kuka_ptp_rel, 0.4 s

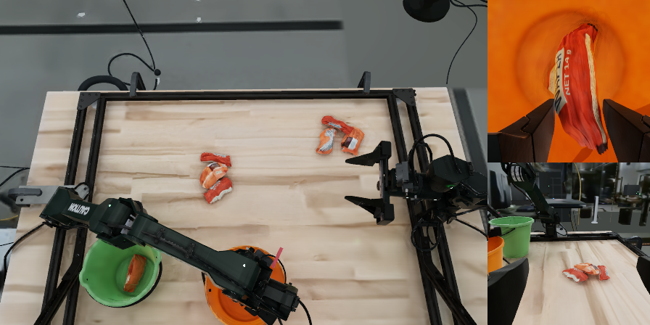R joints -2 0 2 -1 3 -3, 24 -217 205, 10 99 1, 99 -10 3, 80. L joints -24 141 131 -79 -1 -77, -198 18 85, 0 -4 -100, -62 -79 3, 33. Camera -288 21 1040, 39 0 -92, -1 -100 0

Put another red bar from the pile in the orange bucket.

L: PTP_REL {A1 -0.02, A2 0.06, A3 0.03, A4 -0.25, A5 -0.01, A6 -0.16}
L: GRIP(0.0)
